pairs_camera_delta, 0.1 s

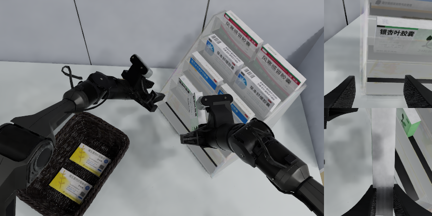R 105 62 742, -24 2 97, 97 -9 24, 18. L -19 -53 902, 67 -1 74, 55 68 -49, 53. Camera 897, 4 -50 -86

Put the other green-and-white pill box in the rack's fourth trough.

R: position x=+13 y=+2 z=+4 rotation rx=-2.2 ry=+4.2 rz=-7.8 grip=-3 | L: position x=+0 y=+0 z=+36 rotation rx=+3.7 ry=-1.5 rz=+2.1 grip=-9
